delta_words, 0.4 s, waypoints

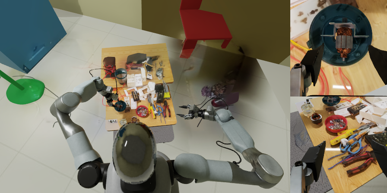R 257 1026 424, -82 47 33, 37 1 93, 62. L -234 1176 545, 36 93 -13, -33 0 -94, 62. Camera 1247, 1 88 47, 100 -1 0

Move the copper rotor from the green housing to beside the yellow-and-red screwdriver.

R right 0 open 1 L right 3 down 15 tipaway 0 close 13
